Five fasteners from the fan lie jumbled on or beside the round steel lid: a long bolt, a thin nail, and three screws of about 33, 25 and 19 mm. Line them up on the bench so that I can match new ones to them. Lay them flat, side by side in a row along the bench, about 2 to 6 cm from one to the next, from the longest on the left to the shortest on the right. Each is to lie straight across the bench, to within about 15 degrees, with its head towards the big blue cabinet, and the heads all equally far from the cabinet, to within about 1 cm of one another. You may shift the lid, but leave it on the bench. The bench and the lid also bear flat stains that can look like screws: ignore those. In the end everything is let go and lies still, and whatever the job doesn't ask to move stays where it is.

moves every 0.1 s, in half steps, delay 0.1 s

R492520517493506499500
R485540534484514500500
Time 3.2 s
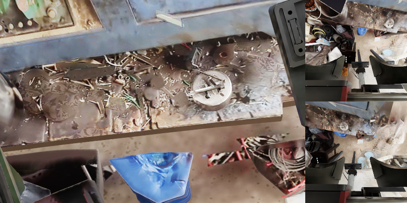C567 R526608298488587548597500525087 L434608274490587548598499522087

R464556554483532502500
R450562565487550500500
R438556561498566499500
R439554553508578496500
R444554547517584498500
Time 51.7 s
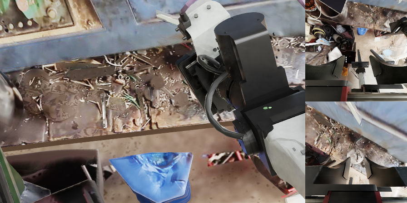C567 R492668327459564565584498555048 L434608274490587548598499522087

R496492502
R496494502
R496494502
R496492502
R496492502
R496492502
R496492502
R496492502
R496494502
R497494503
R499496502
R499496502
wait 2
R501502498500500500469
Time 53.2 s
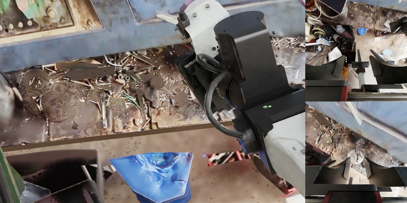C567 R492667327458564565583498555048 L434608274490587548598499522087

R503508497498500499469
R503510497497500497481
R503514497
R503516497
R503516497496502499500
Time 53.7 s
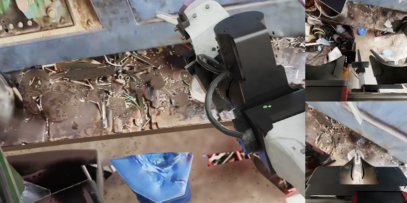C567 R492668327459565564583498555017 L434608274490587548598499522087

R503516497
R503518497496502499500
R503518497
R503518497494500498500
R503518497
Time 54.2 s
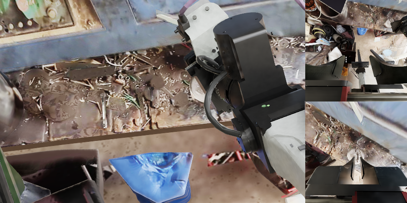C567 R492670327459566563583499556017 L434608274490587548598499522087

R503518497
R503516497496502499500
R503516497
R503516497
R503518497496502499500
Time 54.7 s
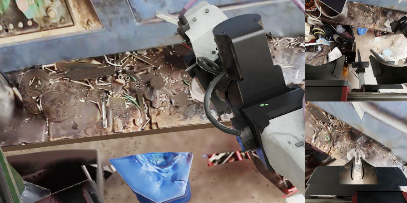C567 R492672327459567562583499556017 L434608274490587548598499522087

R503518497
R503518497496502499500
R503518497
R503518497496502499500
R503518497
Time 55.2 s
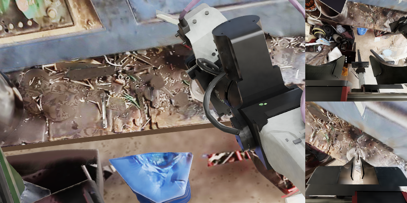C567 R492673326460568561583500556017 L434608274490587548598499522087

R503520497494500498500
R500500500500500500500
hold
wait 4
R501500498500500500494
R500502497500500500494
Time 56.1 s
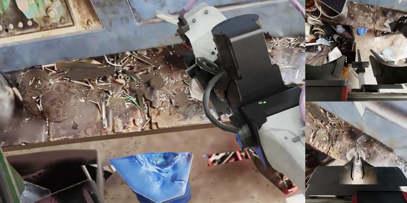C567 R492673327460568561583500556015 L434608274490587548598499522087

hold
hold
hold
hold
hold
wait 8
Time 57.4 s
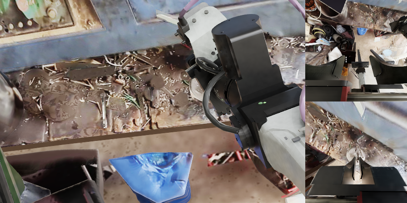C567 R492673327460568561583500556012 L434608274490587548598499522087

hold
R503502497498500499495
R503502497498500499495
R503502497498500499492
hold
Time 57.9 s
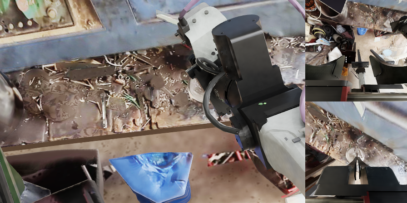C567 R492673327459568561583499556003 L434608274490587548598499522087

hold
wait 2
R500466503507500503498
R498432506516500505498
R493420502519502508498
R487420503521504509498
